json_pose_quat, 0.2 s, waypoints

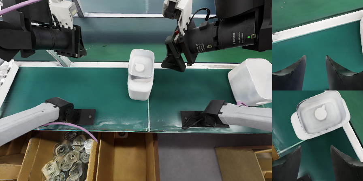R 148 -89 275, 34 68 -65, 89 -45 -1, 52. L 227 232 215, 68 -18 -71, -25 -97 0, 36. Camera -87 2 567, 38 1 -92, 2 -100 -1
{"right": {"position": [0.148, -0.089, 0.275], "rotation": [0.221, -0.775, -0.475, -0.353], "gripper": 0.052}, "left": {"position": [0.227, 0.232, 0.215], "rotation": [0.048, 0.918, -0.119, 0.375], "gripper": 0.036}}

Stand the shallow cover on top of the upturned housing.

{"done": true}
